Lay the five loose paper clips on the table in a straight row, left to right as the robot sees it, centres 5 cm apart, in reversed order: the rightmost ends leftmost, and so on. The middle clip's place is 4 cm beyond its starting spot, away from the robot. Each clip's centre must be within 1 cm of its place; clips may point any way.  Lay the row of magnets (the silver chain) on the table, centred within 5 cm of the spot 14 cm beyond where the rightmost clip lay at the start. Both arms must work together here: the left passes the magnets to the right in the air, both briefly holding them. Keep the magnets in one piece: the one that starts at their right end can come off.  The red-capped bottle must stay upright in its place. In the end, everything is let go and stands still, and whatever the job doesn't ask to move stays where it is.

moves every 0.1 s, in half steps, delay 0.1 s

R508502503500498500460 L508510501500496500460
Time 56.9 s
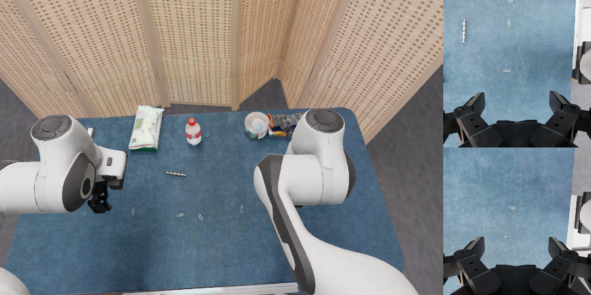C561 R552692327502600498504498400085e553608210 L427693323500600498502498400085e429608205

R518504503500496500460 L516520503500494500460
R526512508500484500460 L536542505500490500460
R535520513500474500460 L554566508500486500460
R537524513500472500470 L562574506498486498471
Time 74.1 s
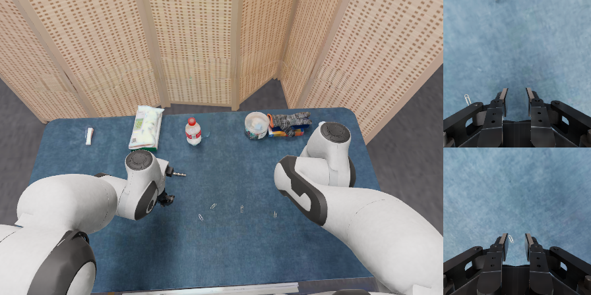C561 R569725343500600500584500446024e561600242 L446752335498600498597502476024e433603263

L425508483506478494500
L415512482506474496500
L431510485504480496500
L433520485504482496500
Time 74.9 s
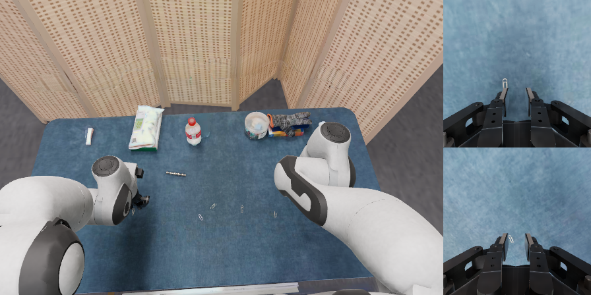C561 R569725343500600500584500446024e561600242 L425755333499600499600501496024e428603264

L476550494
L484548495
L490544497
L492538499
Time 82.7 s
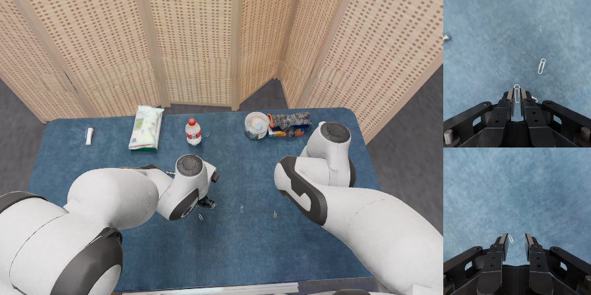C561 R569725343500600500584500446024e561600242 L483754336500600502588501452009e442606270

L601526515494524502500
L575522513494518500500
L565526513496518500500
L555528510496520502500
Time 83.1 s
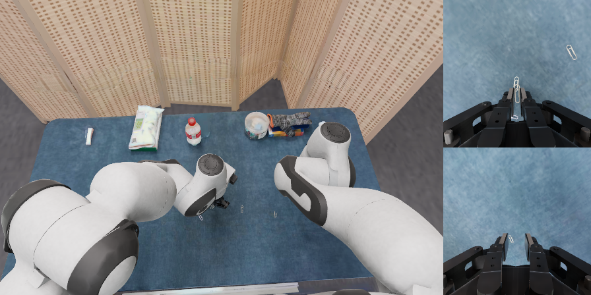C561 R569725343500600500584500446024e561600242 L497756338500600502581501442009e447609276

L553528510496522502500
L552528508496520502500
L544522507496518502500
L532524506496514502500
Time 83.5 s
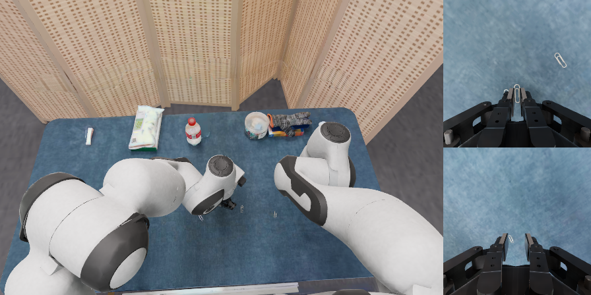C561 R569725343500600500584500446024e561600242 L504759338500600502575501434009e450613280

L524524506496510500500
L520524507496508500500
L516522507496508500500
L516520507496508500500
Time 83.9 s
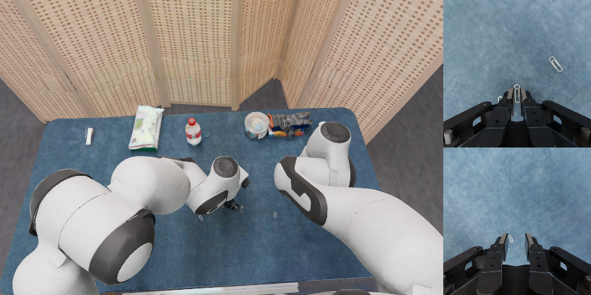C561 R569725343500600500584500446024e561600242 L507762338500600501573501432009e451614282

L514520507496506500500
L514518507498506500500
L514516507498506500500
L513516509
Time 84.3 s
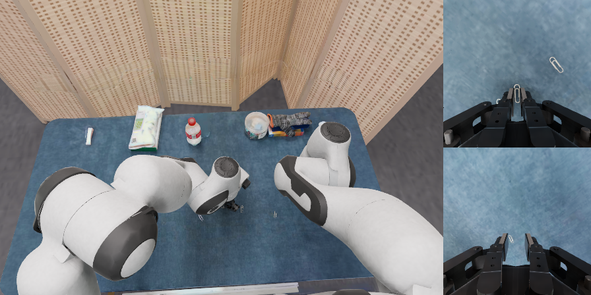C561 R569725343500600500584500446024e561600242 L507764338499600500573501431009e452616284

L511514509
L511512509
L511510509
L511510509
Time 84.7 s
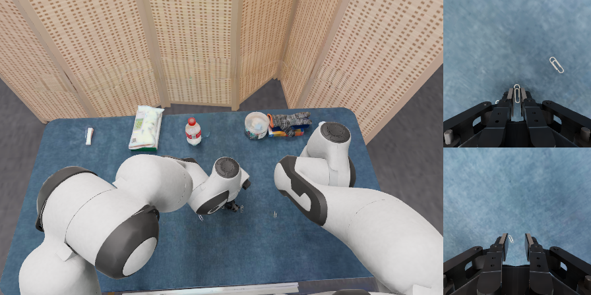C561 R569725343500600500584500446024e561600242 L507764338499600500572501431009e453616285

L511508509
L509508509
L508506507
L504504504
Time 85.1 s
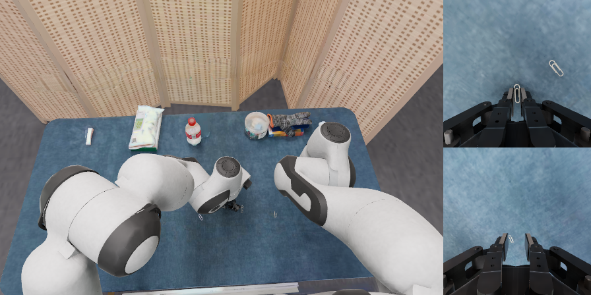C561 R569725343500600500584500446024e561600242 L508765339499600500572500430009e453617285

hold
hold
hold
L498496498
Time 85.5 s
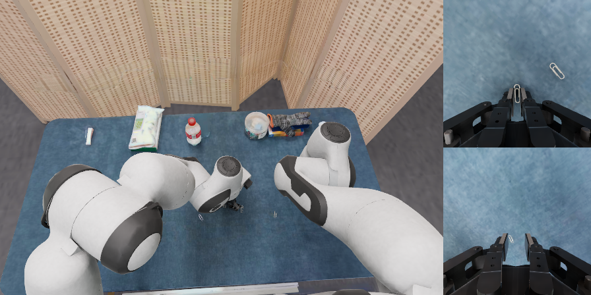C561 R569725343500600500584500446024e561600242 L509766340500600500571500430009e453618286

L498496498
L498496498
L498496498
L498496498
L498496498
L498496498
R498504498500496500500 L498496498500500500515
R494508496500492500500 L498498498500500500515
R481532483500478500500 L494484498500500500515
R468554472500466500500 L488470497
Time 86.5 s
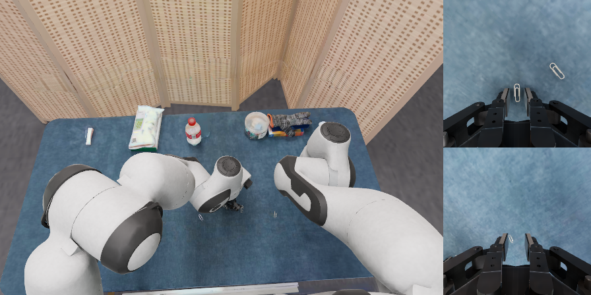C561 R569725343500600500585500447024e561600242 L509766340500600500571500430022e453617286

R460576465500464500500 L464454493500504500500
R456588465502464498500 L439440488500506500500
R458592469502468498500 L419436480498508500500
R464596473502470498500 L402436475498512502500
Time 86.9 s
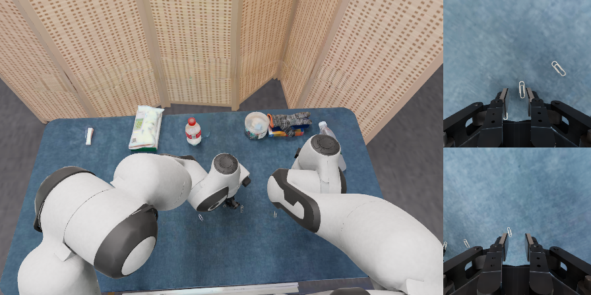C561 R563734337499600499592501461024e560600244 L506762341501600501569500428024e451615284

R468596478502472498500 L396442470498514502500
R471598482502472498500 L394446466498516502500
R479576488500480498500 L420460468498510502500
R484574493500484498500 L420464468498510502500
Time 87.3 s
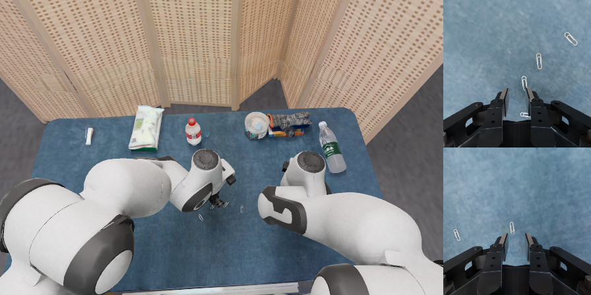C561 R558746332500600499597500474024e558600252 L493754340501600501563500422024e444609276

R488574497502488500500 L418466468496510502500
R488582497502488500500 L408466467496512502500
R492570497502492498500 L424472472498510504500
R496558500500494496500 L420470472498510504500
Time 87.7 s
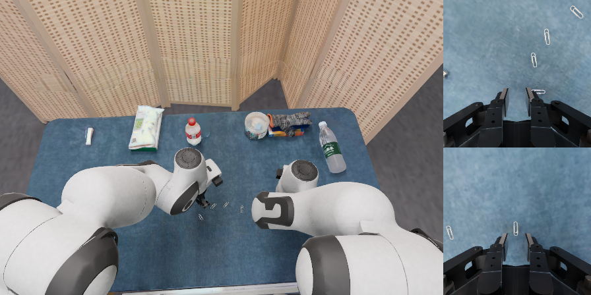C561 R556755331499600499598501480024e555602262 L482751339501600501558500419024e440605269

R498548504 L416470470498510502500
R499540508 L406468469498510502500
R501530512 L422472474498508502500
R503522512 L418472474498508502500
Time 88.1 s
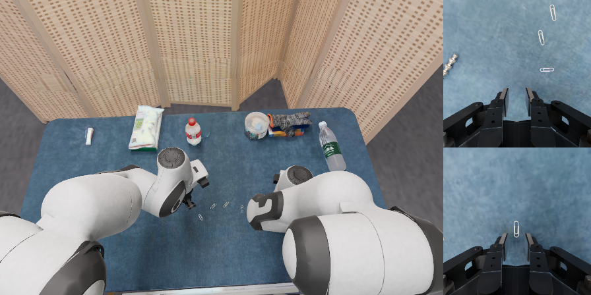C561 R555761329499600498598500481024e552603269 L471748337501600500553500415024e437603263

R505516514 L416470472498508502500
R505512516 L406470471498510502500
R505510516 L424474474498506502500
R505510516 L420474472500508500500
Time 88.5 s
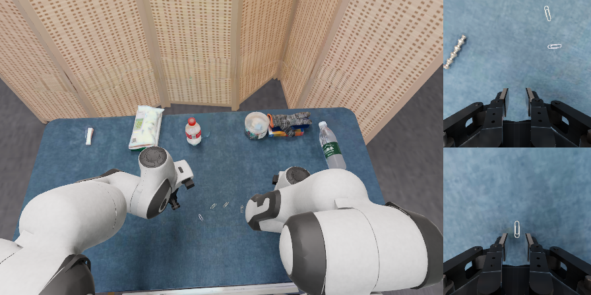C561 R555762329499600498598500481024e552604271 L459745336500600500548500412024e435601256

R505510512 L418474472498508500500
R503510508 L408472469498510500500
R502506504 L426476473498506500500
L424474472498508500500
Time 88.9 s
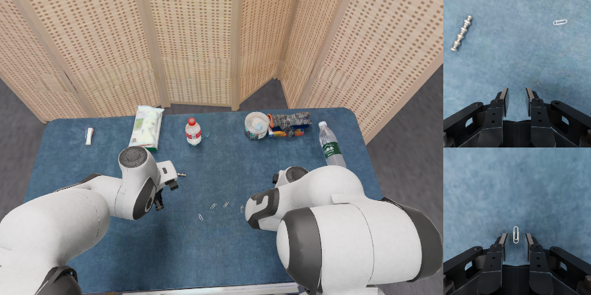C561 R556763331500600499598499482024e551605273 L448742335500600501543500410024e432600250

L422474472498510500500
R498496500 L410472471498512500500
R498496498 L428478473498508502500
R498496498 L424476472500508502500
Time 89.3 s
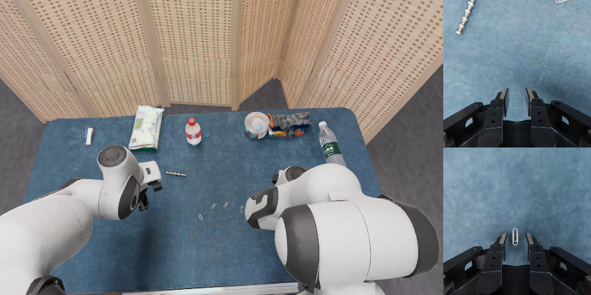C561 R556764331501600499598499482024e550605274 L437739333501600500539500408024e430600245

R498496498 L420474470500512504500
R498496498 L408472469498514504500
R498496498 L422476472498510504500
R498496498 L420474472498512504500
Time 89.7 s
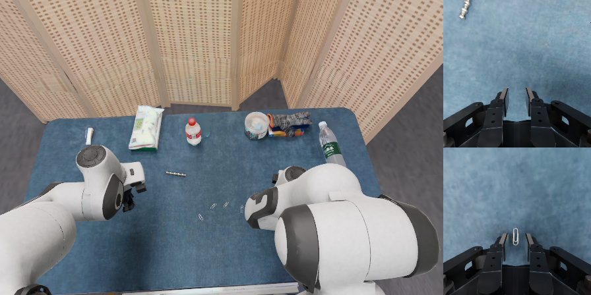C561 R556764331501600499598499482024e550605274 L427736332502600501534500406024e429600241

R498496498 L418474472498516504500
R500496498 L412472472498518504500
R500496498 L426476475498514504500
R500496498 L433472477498514504500
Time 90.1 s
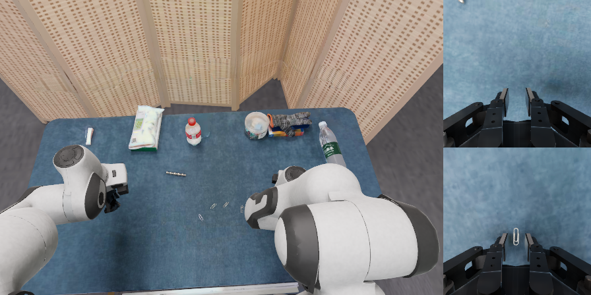C561 R556764331501600499598499482024e550605274 L415733330502600501527500404024e427600237

R500496498 L443472480498514504500
R500496498 L447472482498514506500
R500496498 L451472484498512506500
L457474485496512504500
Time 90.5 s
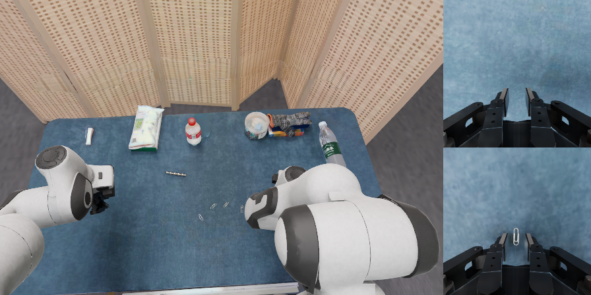C561 R556763331501600499598499482024e550605274 L407730329502600502520501402024e426600233

L463478485496510504500
R500498496 L467480486496508504500
R500500496 L471482486496506504500
R500500496 L473480486496508504500
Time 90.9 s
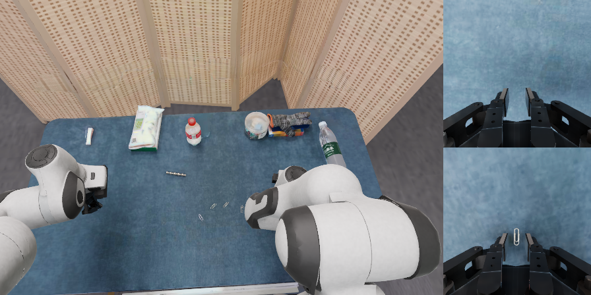C561 R555763331501600500598499482024e551605274 L403728329502600502516501401024e426601232

L475478486496510506500
L477476486498512506500
L481480487498508506500
L483484487498504504500
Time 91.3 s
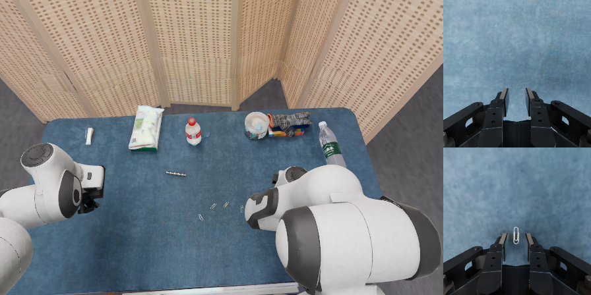C561 R556763331500600499598499482024e551605274 L402727329502600501511501401024e426601231

L485488487
L485490485496502504500
L485492485496502504500
L485490487496502504500
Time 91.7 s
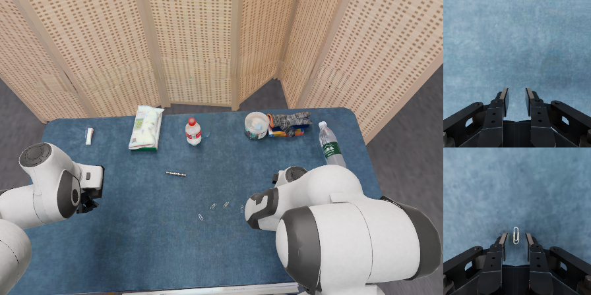C561 R556763331500600499598499482024e551605274 L401726328501600502510502401024e426601230

L487490489
L492492493
L496496498
hold
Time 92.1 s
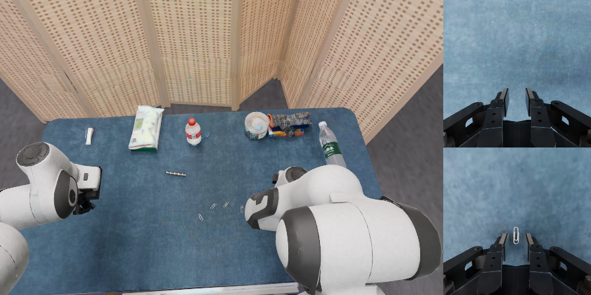C561 R556763331500600499598499482024e551605274 L400725327500600500509500400024e426601229

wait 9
R500504500
R500510500
R500514502
R500518502500502500500
R500522502
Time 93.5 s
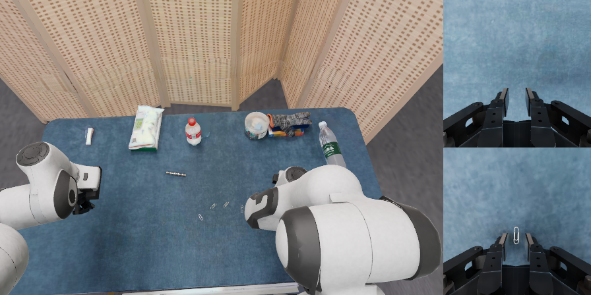C561 R555763331500600500598500481024e551605274 L400725327500600500509500400024e426601228

R502524502
R506524502
R510524503
R510524505
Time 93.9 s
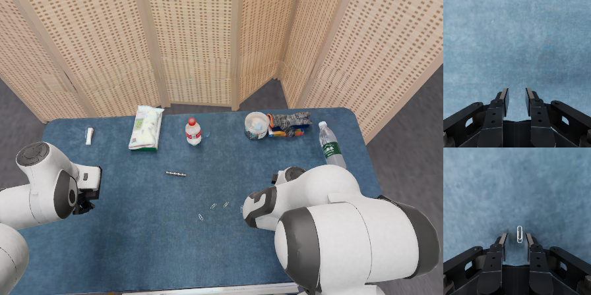C561 R554763330499600499598501480024e550605274 L400725327500600500509500400024e426601228

R510522505
R508522505
R506520504
R504514506
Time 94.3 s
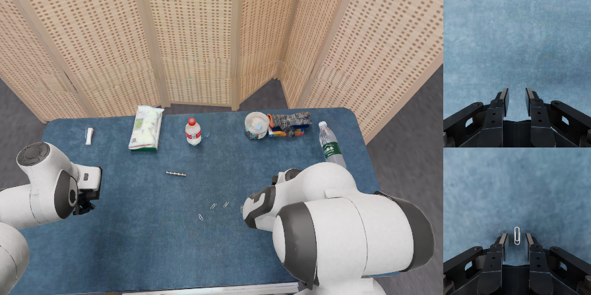C561 R555765330500600500598500480024e550606276 L400725327500600500509500400024e426601229

R501510508
R501504508
R501504508
R501504508
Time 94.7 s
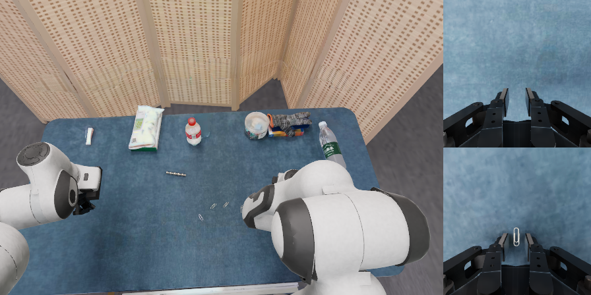C561 R555767330500600499598500481024e550607278 L400725327500600500509500400024e426601229

R501504508
R501504508
R501504508
R501504508
R501504508
R501504508
R501504508
R501504508
R501504508
R501504508
R501504508500502500485
R501506508500502500485
R501506508500500500485
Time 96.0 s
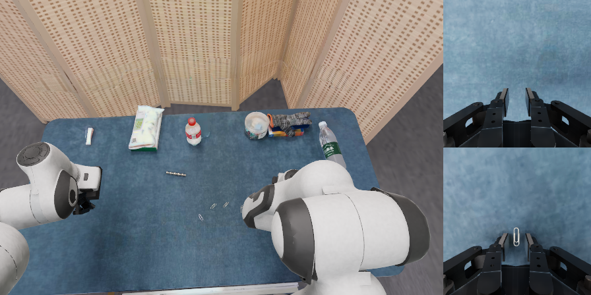C561 R556766330500600500598500480017e550607278 L400725327500600500509500400024e426601229

R494502506e496502504
R494496506
R494490504
R494480504
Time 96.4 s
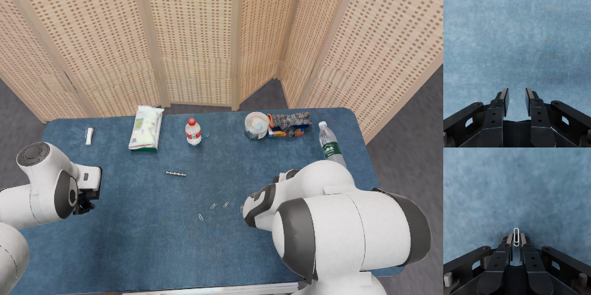C561 R556766330500600500598500480009e550607278 L400725327500600500509500400024e426601229

R494470504
R494464504
R492460501
R490462499
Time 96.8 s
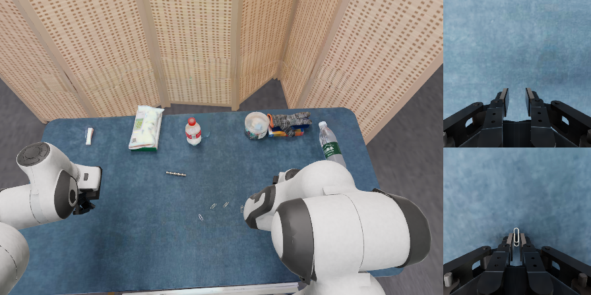C561 R557766331501600500598499481009e550606277 L400725327500600500509500400024e426601229

R488466497
R488470495
R488474493
R488476493
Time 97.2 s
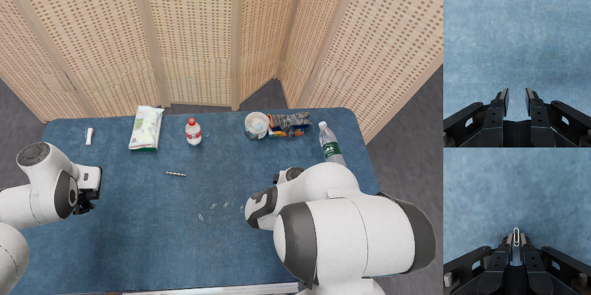C561 R557764331501600500598499481009e550606275 L400725327500600500509500400024e426601229

R488476493
R490476495
R492480497
R494486496
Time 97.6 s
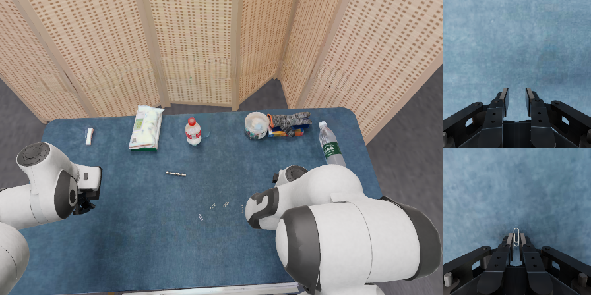C561 R556763331501600499598499481009e551605273 L400725327500600500509500400024e426601229

R498494494
R500500494
R502504496
R502504500
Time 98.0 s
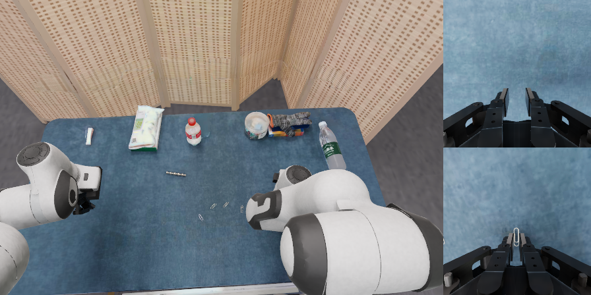C561 R555761330500600500598500481009e552604270 L400725327500600500509500400024e426601229

R502504502
R502504504
R502504504
R502504504
R502504504
R502504504
R502504504
R488498503
R474494504
R445488506
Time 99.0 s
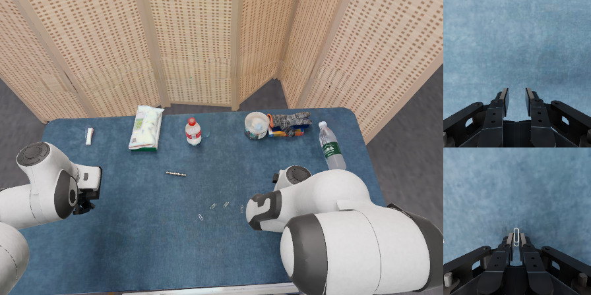C561 R555761330500600499598500481009e552604270 L400725327500600500509500400024e426601229

R421482506500498500500
R409476507
R399474507500496502500
R399472505
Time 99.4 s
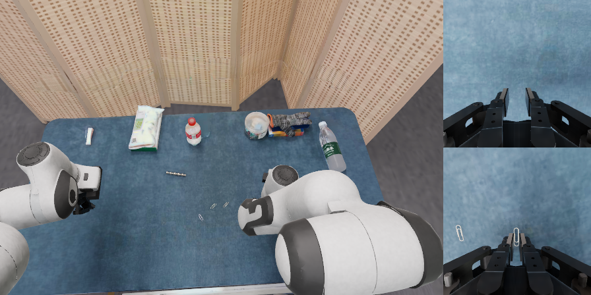C561 R545760331501600500598499481009e549604270 L400725327500600500509500400024e426601229

R400472503498496502500
R426476503
R426480503
R424482503498496500500
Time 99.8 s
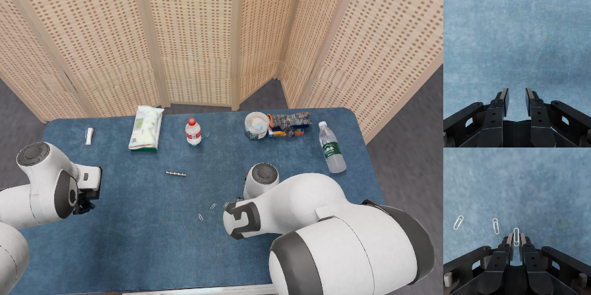C561 R531758331500600500599500483009e547603268 L400725327500600500509500400024e426601229

R412482504
R428484503
R424486503
R421490504498498500500
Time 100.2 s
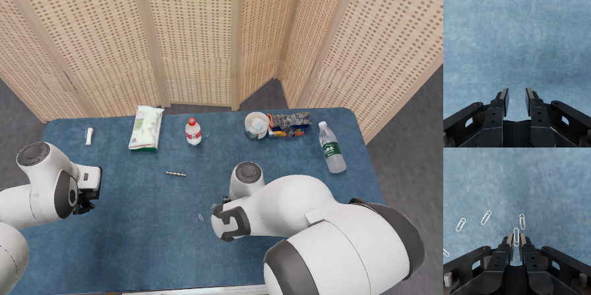C561 R520756331500600501599500484009e544603267 L400725327500600500509500400024e426601229

R410492503496496500500
R427496505
R423502505
R419508506
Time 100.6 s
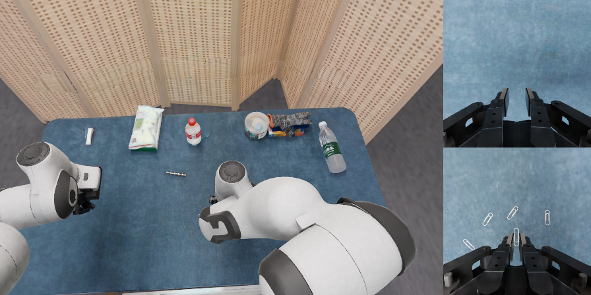C561 R508754331499600501599501486009e542603266 L400725327500600500509500400024e426601229

R407510507496498498500
R423512506
R419512506
R417514508494498498500
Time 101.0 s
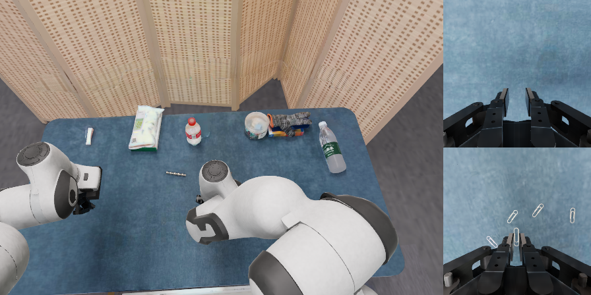C561 R497754332499600502599501487009e538605268 L400725327500600500509500400024e426601229

R407512509496498498500
R423512508
R419514506
R417518506496496496500
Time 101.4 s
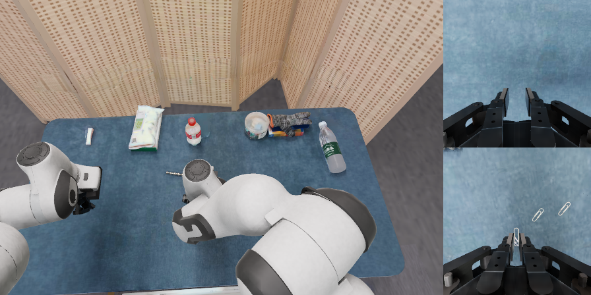C561 R485754332499600502599502488009e533607271 L400725327500600500509500400024e426601229

R407518507496496496500
R423516508496496496500
R423522508496496498500
R431526509496496498500
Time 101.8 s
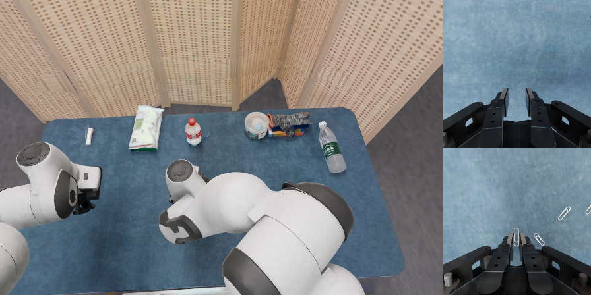C561 R474756332499600502599501490009e528609273 L400725327500600500509500400024e426601229

R433528509496498498500
R439528508496498496500
R447522506496498496500
R460524505
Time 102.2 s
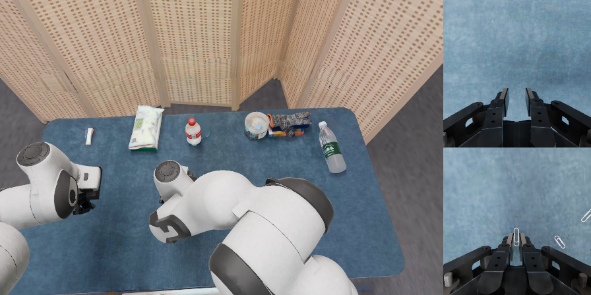C561 R465759333499600501600501491009e523612276 L400725327500600500509500400024e426601229

R468524504
R476524504
R478522504e486520525
R482516505e490516521
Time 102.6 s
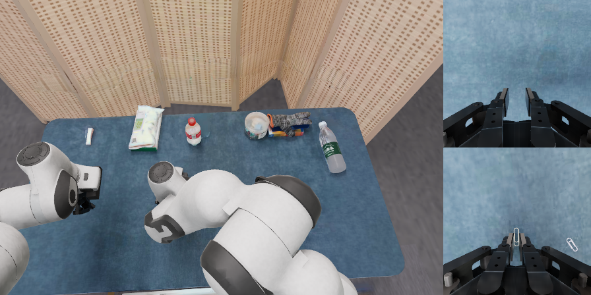C561 R462761333500600501600500491009e519615278 L400725327500600500509500400024e426601229

R484514505
R487514507
R489514507
R489514507
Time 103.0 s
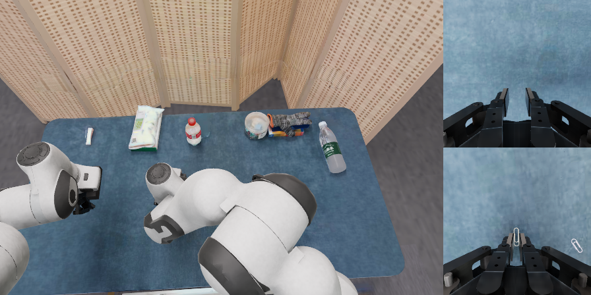C561 R461763333501600501600499492009e518616279 L400725327500600500509500400024e426601229

R489512507
R489512507
R487510507
R487508507
